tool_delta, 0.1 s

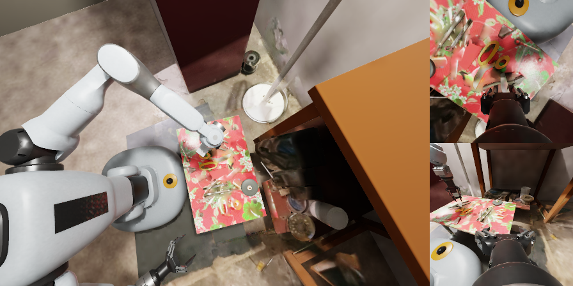R -117 752 -394, 70 59 40, 50 0 -87, 102. L -9 833 119, 1 100 4, -79 -2 62, 37. Camera 888, 0 99 15, 100 0 0

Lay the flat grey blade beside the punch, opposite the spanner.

L500501502499500500501
